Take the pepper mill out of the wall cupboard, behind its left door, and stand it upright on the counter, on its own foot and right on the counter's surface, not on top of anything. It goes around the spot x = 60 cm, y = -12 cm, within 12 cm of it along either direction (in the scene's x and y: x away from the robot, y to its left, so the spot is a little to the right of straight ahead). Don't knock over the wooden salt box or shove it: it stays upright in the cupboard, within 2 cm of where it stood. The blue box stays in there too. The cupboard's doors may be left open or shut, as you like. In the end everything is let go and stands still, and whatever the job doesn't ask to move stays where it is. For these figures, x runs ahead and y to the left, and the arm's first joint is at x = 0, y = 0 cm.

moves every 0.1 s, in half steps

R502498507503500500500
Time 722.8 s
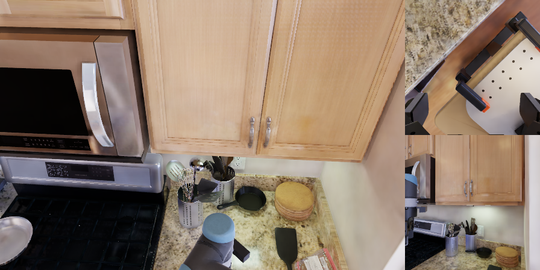C537 R509729364500600500568500426085

R507490523508498499500
R516480551517496498500
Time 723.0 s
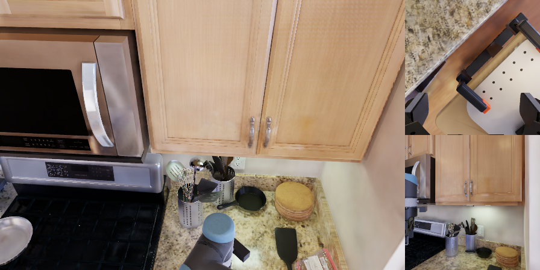C537 R509729365500600502568501426085

R528464585528492496500
R539446619539488495500
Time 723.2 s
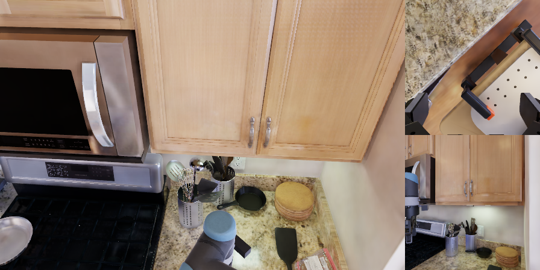C537 R510728368501600505568503427085

R551426650552484492500
R561404673560480488500
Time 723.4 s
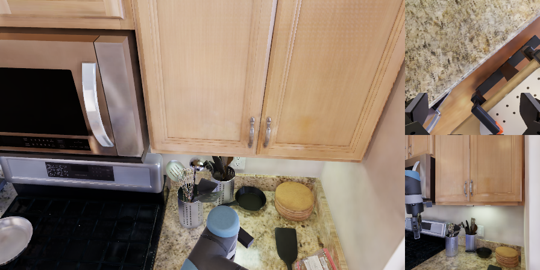C537 R514723378502599517571511430085

R569382692569474483500
R574360702576470478500
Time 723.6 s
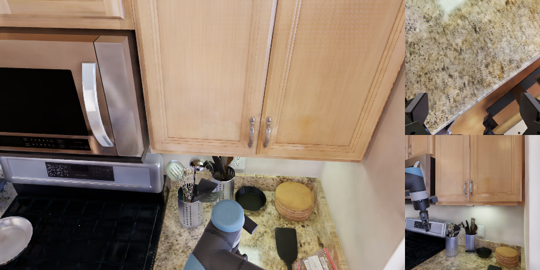C537 R517716390504595531575518436085

R579340705579468473500
R561372656563474478500
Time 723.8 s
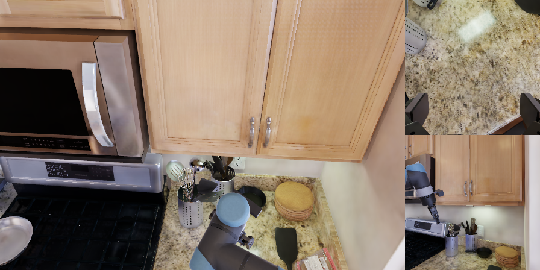C537 R522707402506589546580524444085

R561360651564472473500
R558348644564470469500
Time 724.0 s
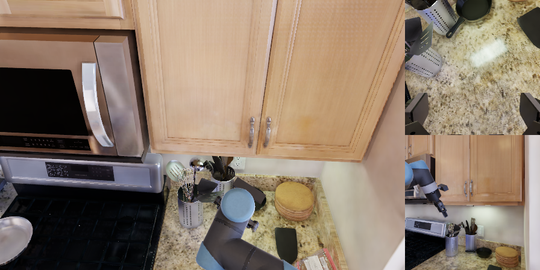C537 R526699411507581558584526452085

R559330646569468463500
R558316641573464458500
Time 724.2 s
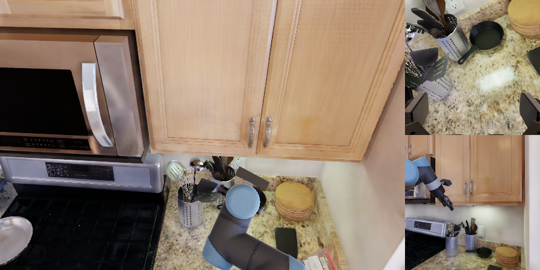C537 R528692418508574566587527459085

R552312629572464452500
R544318610569466450500
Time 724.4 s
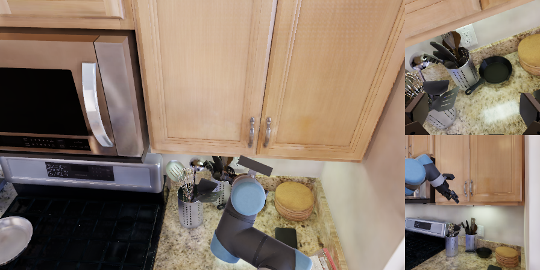C537 R533678428509559580593523473085

R536332591564468451500
R528350572557472453500
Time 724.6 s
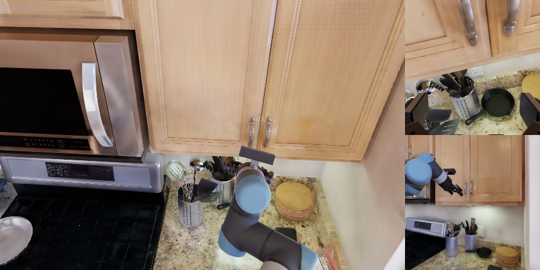C537 R535667434509546588597516482085

R521374554547476458500
R513400538537482465500
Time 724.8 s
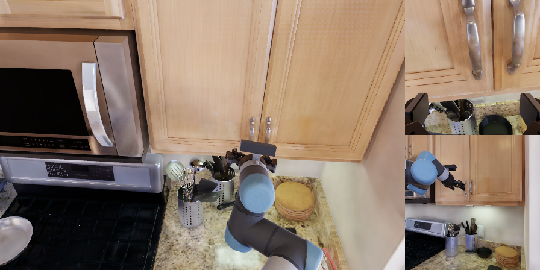C537 R536659438508535593599508488085

R510430526527488475500
R506456515516492482500
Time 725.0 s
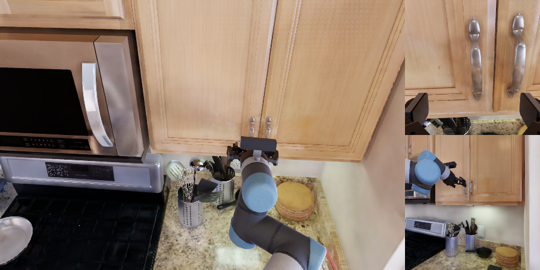C537 R537653440507529595600503492085

R504478508510496490500
R504490505504498495500
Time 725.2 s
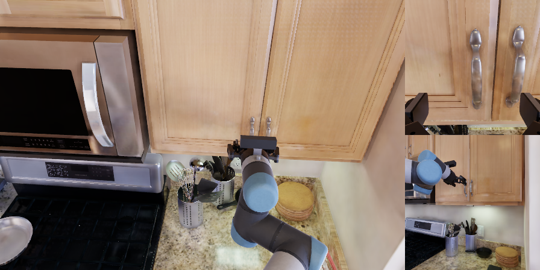C537 R537652440507526596600501493085

R503498502
hold
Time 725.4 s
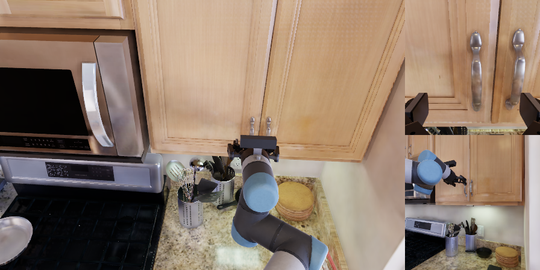C537 R537651440507526596600500493085

hold
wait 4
R501504511500500500460
